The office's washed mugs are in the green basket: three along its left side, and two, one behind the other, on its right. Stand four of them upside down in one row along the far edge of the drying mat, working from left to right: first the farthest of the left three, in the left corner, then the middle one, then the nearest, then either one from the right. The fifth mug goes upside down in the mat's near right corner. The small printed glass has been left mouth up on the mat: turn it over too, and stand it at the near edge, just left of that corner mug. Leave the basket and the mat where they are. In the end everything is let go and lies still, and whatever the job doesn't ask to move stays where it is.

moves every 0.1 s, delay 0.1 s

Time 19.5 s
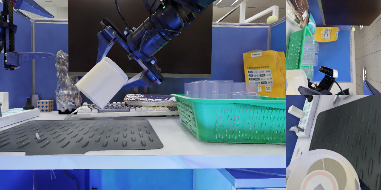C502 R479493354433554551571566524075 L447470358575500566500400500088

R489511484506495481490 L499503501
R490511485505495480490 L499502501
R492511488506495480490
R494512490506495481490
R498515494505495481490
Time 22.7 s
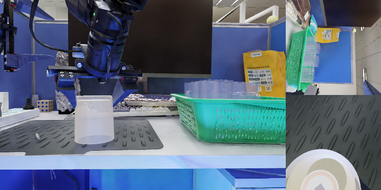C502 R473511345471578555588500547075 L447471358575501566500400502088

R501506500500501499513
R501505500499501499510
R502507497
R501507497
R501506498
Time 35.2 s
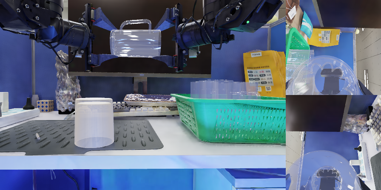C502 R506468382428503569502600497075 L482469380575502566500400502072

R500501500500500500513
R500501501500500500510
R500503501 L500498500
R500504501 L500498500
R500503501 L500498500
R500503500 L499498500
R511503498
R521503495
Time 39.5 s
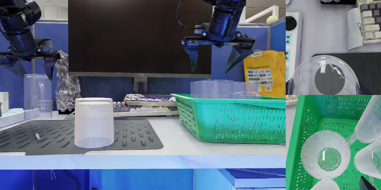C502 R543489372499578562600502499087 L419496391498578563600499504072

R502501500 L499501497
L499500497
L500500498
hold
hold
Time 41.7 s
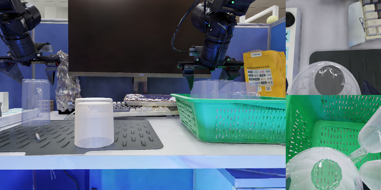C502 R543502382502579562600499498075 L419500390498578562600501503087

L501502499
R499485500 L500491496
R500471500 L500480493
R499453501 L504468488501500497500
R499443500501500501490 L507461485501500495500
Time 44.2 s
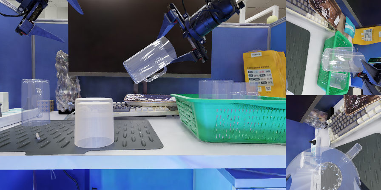C502 R513473381433541562553585501073 L457463367564544563548413511087

R486484499504497524490 L524501506502499478500
R487485499504497523490 L522499505503499480500
R490488499503498516490 L515497503503500486500
R492489500503498514490 L513498503502500488500
R492489499503498513490 L512500503501500489500
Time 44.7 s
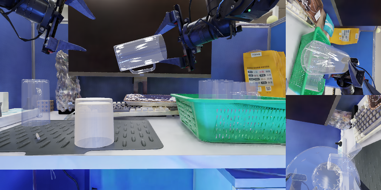C502 R509471382424517563525597503073 L466466369572524565521403511087

R493492499502498512490 L512501503501500489500
R494492498502498510490 L509499502501499491500
R496491498502498507490 L506498502501499494500
R496492498502498507490 L505498502501499495500
R495493498502499508490 L506501502501499494500
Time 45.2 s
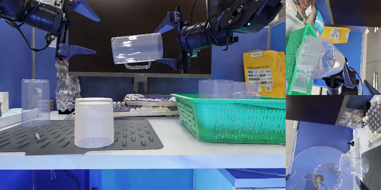C502 R507470382422506562511599504073 L470467369574514565509401512087

R495494499502499508490 L507501502501500493500
R495493499503499508490 L507501502501499493500
R497493499503499505490 L504498501502499496500
R498493499502499503490 L501497501
R499494499 L499498501
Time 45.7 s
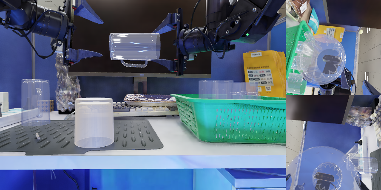C502 R505470381421499561502600504073 L473468370575508566501401511087

R499494499
R499494499
R499496499
R499497500
R499498500
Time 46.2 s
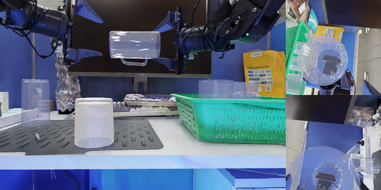C502 R505469381421498561501600505073 L473468370575507566500401510087

hold
hold
L507501507499498499500
L514503515499497498500
L518503519500496498500
L518501520500496498500
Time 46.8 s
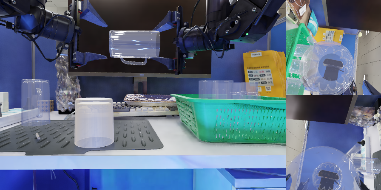C502 R505469381421497561501600506073 L476470374573508568499401512087

L514498515501497498500
L509497511
L504496506501499500465
L502496502501500500465
L501498500500500500478
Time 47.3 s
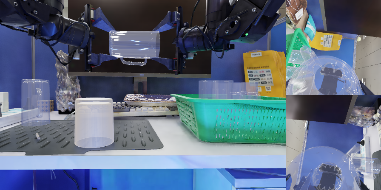C502 R505469381421497561501600506073 L481470379571506570497401511073

L502499499500500500481
L502499499500500500481
L501499499500500500481
R500499500500500500515
R500499500500500500515
R500500499500500500511
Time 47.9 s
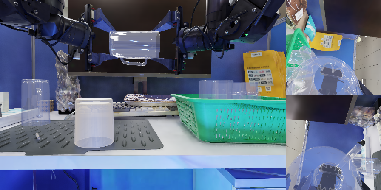C502 R505468382421497561501600506081 L481470379570506571497401512072

R500503499 L500498500
R501503499 L500498500
R501503499 L500498500
R501503500 L500498500
R511503498 L500498500
R522502496 L500498500
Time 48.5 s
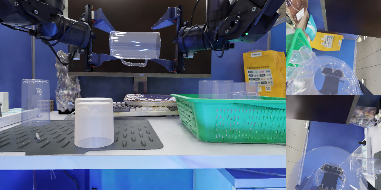C502 R505468381420497561501600506087 L481470379571507571497401512072

R530499493501499496500 L495500502500500505490
R532495490503498493500 L490503504500500510490
R527494485504496487500 L484507506499501516490
R522495484505496483500 L480509508499500520490
R518496483505495481500 L479511507498501522490
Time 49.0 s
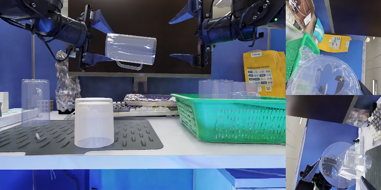C502 R518465376419503558511599510087 L477472381570516570511401513072

R518495484505494480500 L478513506498501523490
R518495483505494480500 L478514506498501523490
R518496483505494479500 L478517507498501524490
R518502483505494479500 L477518507497501524490
R518505482505494479500 L477517507497501524490
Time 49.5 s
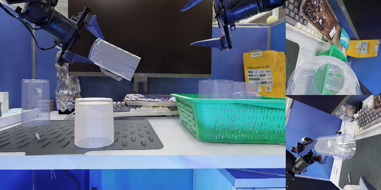C502 R527460368418523553538590521087 L467475385560540569543411514072

R518509482505494480500 L477516506497501524490
R518509482506493480500 L476516506497501524490
R518510483506494480500 L476517506497501524490
R519510483505494479500 L476517506497501524490
R518511485505494479500 L475516506496500523490
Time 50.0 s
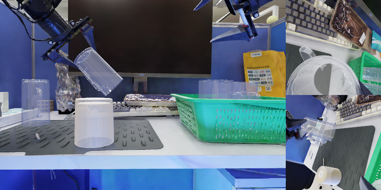C502 R535462360424543549561572533087 L456481390543560567572432515072

R517513485505494480500 L475515505496500523490
R514519488505494480500 L477515504497501524490
R512523490506494480500 L479516504497501524490
R510527493506494480500 L485518502496501524490
R508529493505494480500 L490520500496501524490
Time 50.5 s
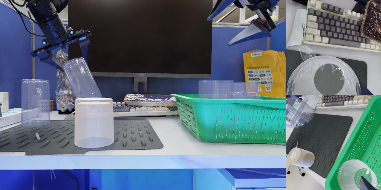C502 R542469355436560548577546545087 L446486393519573565591462515072

R507530494505494479500 L493521498496501523490
R507528494504495481500 L493519498497500522490
R506520497503496487500 L494512498498500515490
R505516498503497489500 L495509498498500512490
R504515498503497490500 L494509498498499510490
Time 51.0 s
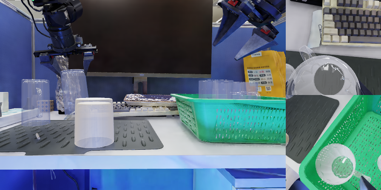C502 R545480352450572548582521554087 L445493393499578563598489514072

R504514498502497491500 L495510498498499509490
R504512499502498492500 L496508498498500508490
R502509499501498494500 L496506498498500506490
R502508499501498495500 L496504498499499504490
R502509499501498495500 L496503498499499503490
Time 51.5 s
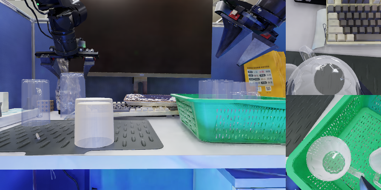C502 R546485351457576549582509557087 L445495393493578562599498513072

R502510498501498494500 L496503498499499503490
R502510498501499494500 L497502498499499503490
R502508499501499496500 L497502498
R502505500 L498502498
R501502500 L499502498
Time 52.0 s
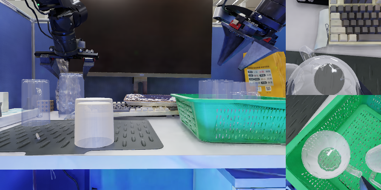C502 R547488351462577550581502559087 L444495393491578562599500514072

R501502499
R501503499
R500503499
R500502499
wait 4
R496511506 L500503501
R491521512499500499500 L499505502
R488527518 L499508504
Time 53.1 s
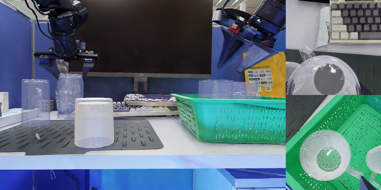C502 R546491352462578549580501560087 L444497393490579561599501514072

R486526521 L499509506
R490518518 L499508506
R493511513 L500506506501501499490
R496503508 L500502505
R498500504 L501501503
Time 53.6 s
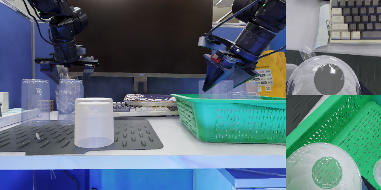C502 R541502358463579549580501560087 L443500394490578561599502514072

R499499502500501501470 L501501502500501499517
R500499502500501501470 L501501501500501499517
R500499502500501501482 L501501501500501499512
R499498502500501500482
R499499501500501500482
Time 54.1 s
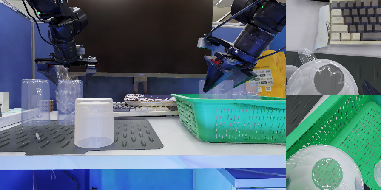C502 R541502359463579549580501560075 L443500394491578562599501514087

hold
hold
R500485500 L500490497
R500471500 L501480493
R499454501 L504468486501500497500
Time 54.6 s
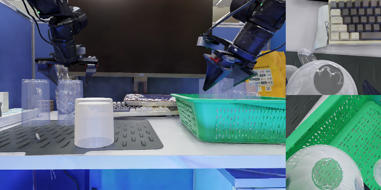C502 R541500359464580548581501559075 L443499394491579561599501513087

R499445499 L507461481501500495500
R498447498499501504490 L512461477502501489500
R496454498496502507490 L515466474501501484500
R491466500494503513490 L518470472501501481500
R488476502492505516490 L519473471501501480500
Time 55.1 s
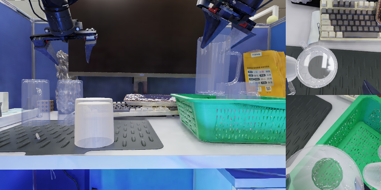C502 R540476361460577549582506557075 L448482386504577564598486511087

R483486504491506518490 L520474472502501479500
R479490506492506520490 L520474473502501479500
R485494504495503514490 L513482484502501486500
R483494507497504514490 L514484486502501486500
R479493510496505517490 L516485484502501483500
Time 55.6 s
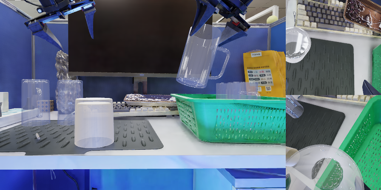C502 R534472363447572545583532546075 L455471375526571566591459509087

R474494512494506520490 L519482482503502479500
R473496511493506521490 L519482484503502478500
R474496511494506521490 L519484485503502478500
R474494512494506521490 L519484485503502478500
R474493512494506521490 L518484487503501478500
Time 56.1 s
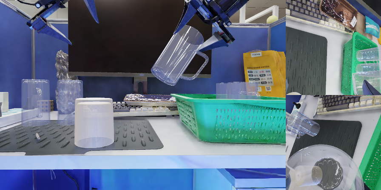C502 R524471369434560545575558532075 L463466367547557567574433505087

R474493512494506522490 L518486489503502478500
R476493511494506522490 L514492494503502478500
R477493511494505521490 L512496499504502478500
R481492509494505521490 L509499504504502478500
R484492507494506521490 L507500506504502478500
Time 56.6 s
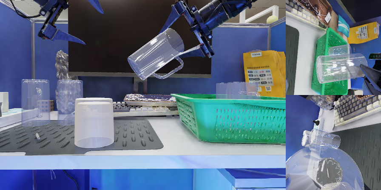C502 R514472374423543548556582515075 L470464363564536568548412501087

R487491506495506521490 L507501507504502478500
R488490505495506521490 L507503507504503479500
R493490503498503514490 L505499504503502486500
R494491502498503512490 L504496504503502487500
R493492502498503513490 L504498504503502487500
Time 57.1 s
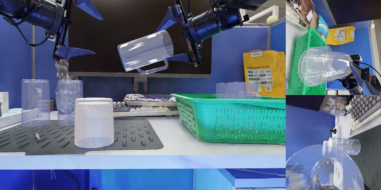C502 R509471377419527552533595501075 L472467366572514568522402497087

R493493503498504513490 L504503503502502487500
R494492504498505514490 L503501503503501487500
R494491505497506516490 L503499503503501487500
R495492504498505513490 L502498502502501491500
R496492503498504511490 L501496500501501495500
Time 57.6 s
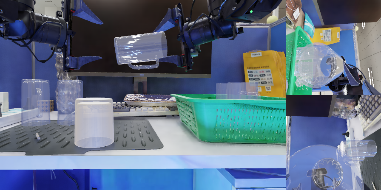C502 R506471378419515557513599491075 L473470368574499567503400494087

R496492503499504511490 L501496499
R497493502500503508490 L501499499
R499493501501501504490
R500492501503501502490
R500493501503501501490
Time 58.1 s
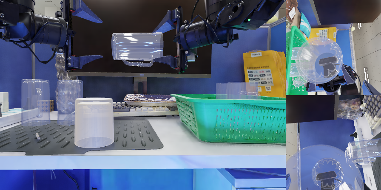C502 R505471379420510559502599486075 L473469368574496567501400494087

R500493501503501501490
R500494500
R500495500
R500497500
hold
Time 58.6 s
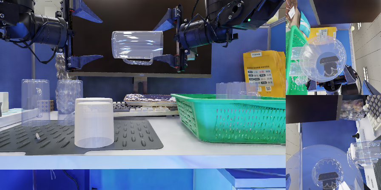C502 R505470379420508560501599488075 L473469368574496567500400494087

hold
hold
L508500508
L516501516501501500500
L521500521
L522499523501500499500
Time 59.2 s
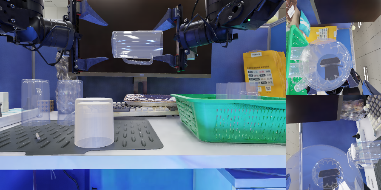C502 R505469379420507560501599489075 L477470372575496566500400494087

L517498518
L511498513
L505496507500499500465
L502497503500499500465
L500499501500499500479
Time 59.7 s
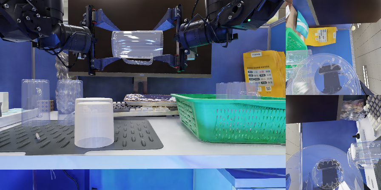C502 R505469379420507560501599489075 L484470378576495565499400493073

L500499501500499500481
L500499501500499500481
L500499501500499500481
R500499500500500500514
R500499499500499500513
R500500500500499500510
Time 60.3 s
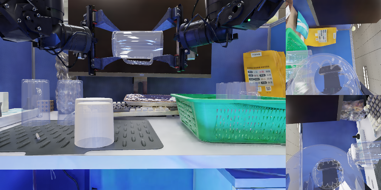C502 R505469379421507560500599489081 L484470378575495566500400494072

R500502500 L500498500
R500502500 L500498500
R500502500 L500498500
R500502500 L500498500
R511502498
R523502496499500498500 L500498500
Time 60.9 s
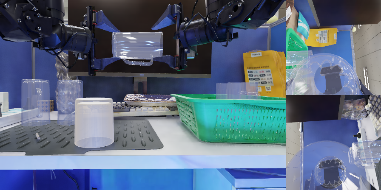C502 R505469379420507559500599489087 L484470379575496566500400494072

R534504495500501495500 L498500502500500505490
R537505493501500492500 L496503505499500509490
R524506495501499493500 L497505503499500508490
R523509495501499488500 L496507505499499512490
R528512494500498483500 L494508508498499517490
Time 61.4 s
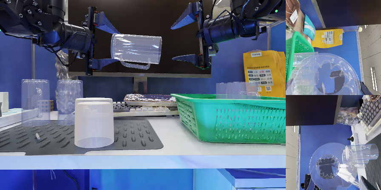C502 R519469377421513560508599490087 L483471381575503566509400495072

R536512494501499479500 L492510509498498521490
R536513494502499478500 L491513509497498523490
R533515493501498477500 L490514509497498523490
R534514493501497477500 L490514509497499523490
R534514493501497477500 L490518510496499524490
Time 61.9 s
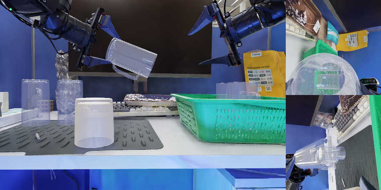C502 R535473375428535559539592492087 L479474386568527568539408497072

R534515493501498477500 L491519509495499524490
R534515493501499477500 L491518508496498523490
R534514493501498477500 L492517507496499523490
R534512494501498477500 L491516507496499523490
R533513494501498477500 L490516507496499523490
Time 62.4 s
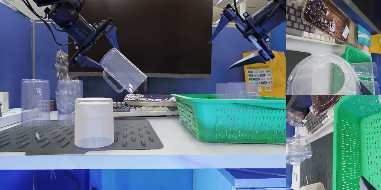C502 R551478373443557559568573496087 L475480392552552568569428503072

R529515495501498477500 L490516507495499523490
R525514495501499477500 L490516507495498523490
R519513496501499477500 L490517505495498523490
R516511496501499477500 L491517504495499523490
R513511497501498477500 L492519501495499523490
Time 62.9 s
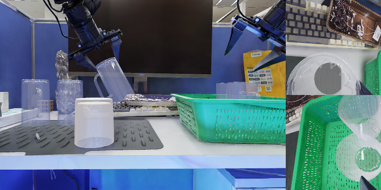C502 R563483372465572561590544499087 L471485397528569567590456507072

R513511497500499478500 L493520499496498523490
R509509497499499486500 L495514497497499516490
R508509496499500488500 L496512497497499513490
R507509496500500489500 L495510498497499512490
R507508497500500488500 L495511497497499513490
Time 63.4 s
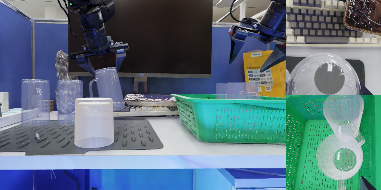C502 R568486371484577561598519502087 L470491398508576564598481509072

R506505499500499490500 L496511496497499511490
R507505499500499490500 L496510497498499511490
R507506498500500490500 L495509497498499511490
R507506498500500491500 L495509497497499511490
R504504498500500494500 L496506497498499508490
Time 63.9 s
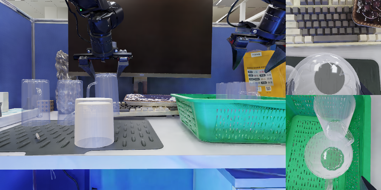C502 R570488371495579562600504503087 L470495398497577563599496510072

R502503499 L496504496498499505490
R502502499 L496502497499499503490
R501502498 L496502497
R501502498 L496503497
R501503498 L496502497
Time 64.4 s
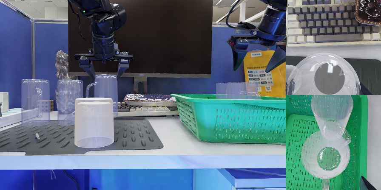C502 R571488371497578562600501503087 L470496398493578563599500510072

R501502499 L497500498
L498499498
L499499498
hold
hold
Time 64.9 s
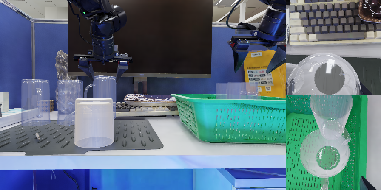C502 R571489371498579562600500503087 L469497397492578562599502511072

hold
hold
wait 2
R499510508 L500503500
R499519516 L500505501
R498526523 L500506502
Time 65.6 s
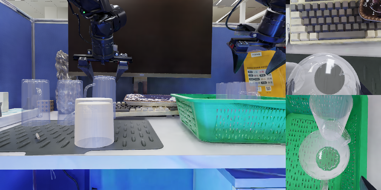C502 R571491372498579561600500503087 L469497397491578561599502511072

R498526525 L500507502
R499519521 L500507502
R499511516 L500505503
R499503509 L499502503
R500501505 L500502503
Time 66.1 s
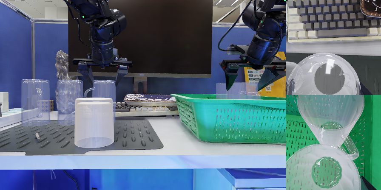C502 R570501380498579561600500504087 L469500397491578562599502511072

R500500502501500501470 L500502502500499499517
R500500502501500501470 L500502502500499499517
R499500501501500501482 L500502502500499499513
R499500501501500501482 L500503502
R499500501501500500482 L500503501
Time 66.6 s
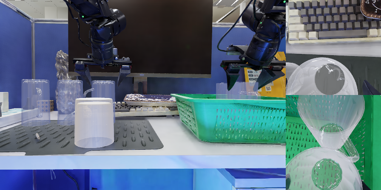C502 R570501381498579562600500504076 L468500397491578562599502511087

L501504501
L501504500
R499487500500500502490 L501492496
R497475500500500504490 L502480492
R490459500500500510490 L502469486500501497500
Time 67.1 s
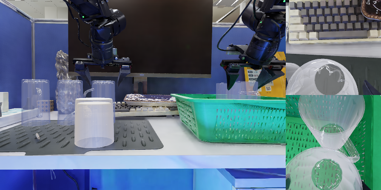C502 R570500381497579561600501504076 L468499397491578562599502512087

R485450500500501514490 L503461480500500495500
R480448498500501518490 L503461476502500489500
R478451496499500520490 L504466472502499485500
R473459496498500522490 L505469472503499481500
R469467497498500522490 L506470472504499479500
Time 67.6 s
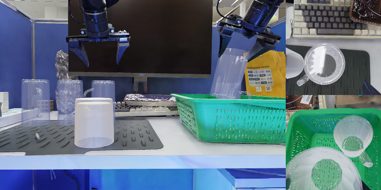C502 R562477382479575562597525503076 L469483387502577564598487513087

R463483497498500521490 L507472474504499480500
R458492497498499520490 L506473477504499481500
R468494499499499515490 L505482484502499486500
R469492500501500515490 L505485486502500486500
R465493501501501516490 L504487484503500485500
